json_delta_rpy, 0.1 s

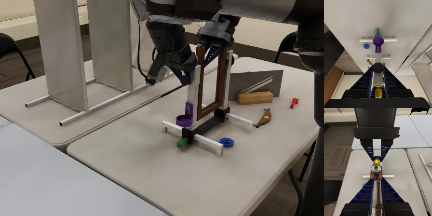R 380 52 266, -1 75 -67, 100 1 0, 20. L 380 126 235, 0 -42 -91, 100 0 0, 30. Camera -206 912 640, 58 -68 -45, -76 -65 0

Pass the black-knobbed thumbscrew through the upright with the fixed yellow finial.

{"right": {"grip": 0.00}, "left": {"position": {"x": -0.2, "y": 0.0, "z": -0.9}, "rotation": {"roll": 0.1, "pitch": 0.1, "yaw": -0.1}, "grip": 0.45}}
